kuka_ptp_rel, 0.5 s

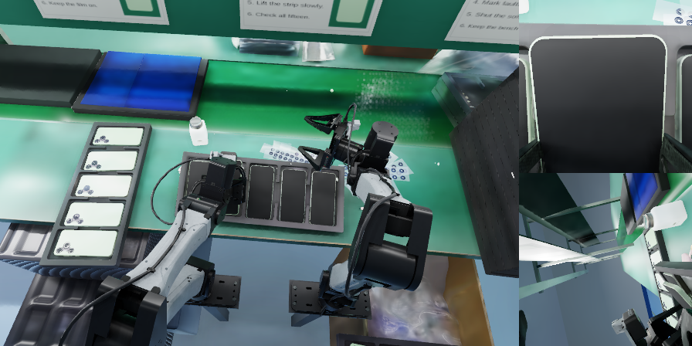R joints -12 86 41 32 -75 89, 359 -81 220, 45 89 -6, -21 4 -98, 98. L joints -14 54 27 -19 -8 -11, 273 123 92, 69 -3 -72, -2 -100 2, 70. Camera -126 16 832, 51 2 -86, 7 -100 1

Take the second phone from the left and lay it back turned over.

R: PTP_REL {A1 0.00, A2 0.06, A3 0.00, A4 0.00, A5 0.00, A6 0.00}
R: GRIP(98.2)
L: PTP_REL {A1 -0.41, A2 4.87, A3 1.31, A4 -0.06, A5 -0.21, A6 0.34}
L: GRIP(59.7)
